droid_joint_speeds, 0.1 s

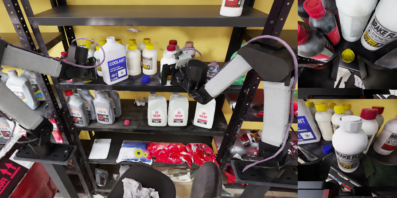R joints 48 108 48 64 15 -1, 381 -49 62, 84 53 7, 53 -85 1, 87. L joints -21 74 36 10 -35 -17, 362 357 31, 88 28 -38, 30 -95 0, 56. Camera -381 -48 460, 80 10 -59, 12 -99 -1

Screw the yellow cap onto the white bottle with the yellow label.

[-0.02, 0.11, 0.08, 0.02, -0.02, 0.00, 0.00, 0.07, 0.10, 0.00, 0.06, 0.04, 0.02, 0.36]
